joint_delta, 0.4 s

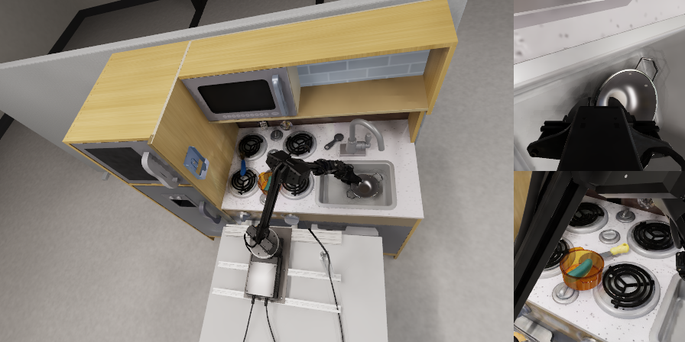R joints -35 37 19 -52 20 30, 283 -262 29, 12 -45 -89, -32 -86 39, 21. Camera -198 -251 988, 45 32 -83, 16 -95 -28

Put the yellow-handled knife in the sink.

R515454527538521471501
